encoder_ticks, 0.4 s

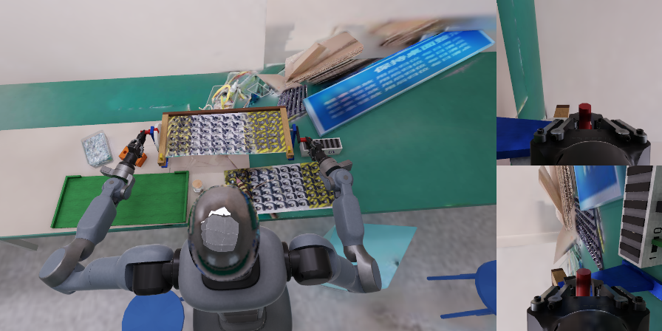R joints -66 51 40 103 137 -12 30, 586 -353 165, 91 26 -33, -34 0 -94, 22. L joints 49 -24 -1 -85 -153 9 19, 641 397 213, 95 -30 0, 0 -1 100, 18. Camera -116 -39 1245, 47 -3 -88, -6 -100 0
1293,2628,2500,3214,3605,1908,2386,22,2607,1769,2037,1078,306,2155,2264,18

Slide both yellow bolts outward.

1225,2623,2552,3262,3623,1899,2383,33,2686,1802,1993,1044,296,2152,2294,33
